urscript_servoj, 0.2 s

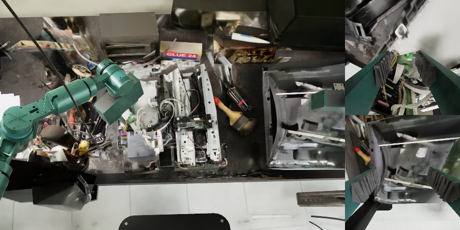R joints -77 62 116 -121 30 127 10, 441 -453 257, 26 1 -97, -5 -100 -3, 80. L joints 16 87 16 -38 -103 66 -93, 487 152 99, -10 -9 -99, 71 -71 -1, 40. Camera 33 14 1331, 34 -1 -94, -3 -100 0
servoj([-1.3400, 1.0830, 2.0220, -2.1048, 0.5260, 2.2103, 0.1731]) # right
rq_move(0) # right
servoj([0.2736, 1.5137, 0.2867, -0.6685, -1.7899, 1.1511, -1.6270]) # left
rq_move(127) # left

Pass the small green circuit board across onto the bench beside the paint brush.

servoj([-1.3417, 1.0873, 2.0183, -2.1088, 0.5231, 2.2098, 0.1764]) # right
servoj([0.2713, 1.5175, 0.2813, -0.6761, -1.7936, 1.1419, -1.6326]) # left
rq_move(128) # left
